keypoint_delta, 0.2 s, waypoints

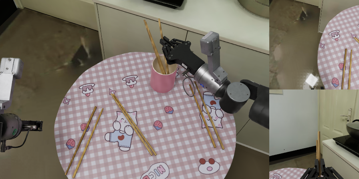R 88 615 549, -69 -3 73, 73 1 69, 5. L -277 692 314, 2 91 42, 100 0 -4, 14. Camera 823, 0 85 53, 100 0 0

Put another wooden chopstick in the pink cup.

R505499493487502490515501515 L500500499505499501496499502
